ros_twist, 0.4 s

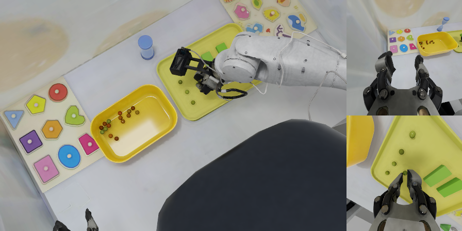R 386 -199 26, 20 30 -93, 59 -80 -12, 11. L 245 260 185, 92 -17 -34, -18 -98 0, 54. Camera 191 24 1025, 16 -10 -98, -55 -84 0

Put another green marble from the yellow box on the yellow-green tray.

right_twist: {linear: {x: -0.001, y: 0.000, z: -0.001}, angular: {x: 0.00, y: 0.00, z: 0.01}}
right_gripper: {position: 0.021}
left_twist: {linear: {x: 0.000, y: 0.000, z: 0.000}, angular: {x: 0.00, y: 0.00, z: 0.00}}
left_gripper: {position: 0.055}
